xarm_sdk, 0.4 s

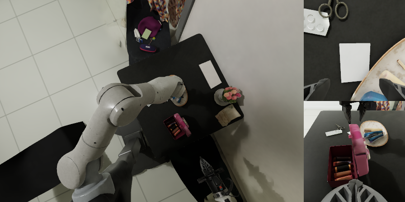R 455 -98 206, 0 87 -50, 100 0 0, 0. L 458 321 83, 0 0 -100, 82 57 0, 58. Camera 316 275 940, 4 6 -100, 91 -42 1
right.set_servo_cartesian([454.5, -97.7, 205.6, -179.7, -60.0, 89.8])
right.set_gripper_position(0)
left.set_servo_cartesian([458.4, 321.4, 83.0, -179.9, 0.2, 124.9])
left.set_gripper_position(599)

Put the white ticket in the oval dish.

right.set_servo_cartesian([454.5, -97.7, 205.7, -180.0, -60.0, 90.0])
left.set_servo_cartesian([447.1, 335.6, 39.7, -179.9, 0.2, 124.9])
left.set_gripper_position(611)
